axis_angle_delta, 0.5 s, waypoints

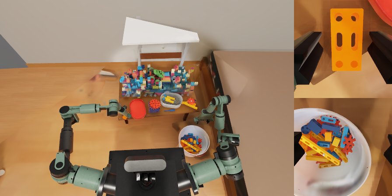R 403 -463 4, -2 1 -100, 0 -100 -1, 75. L 500 167 21, 18 -11 -98, -50 -86 0, 48. Camera -130 -16 1263, 54 0 -84, -5 -100 -2

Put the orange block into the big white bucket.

right position: 0.0 0.0 0.0; rotation: 0.78 0.31 0.55 0.2
left position: 0.0 0.0 0.0; rotation: -0.12 0.41 -0.90 0.4; gripper: 0.0
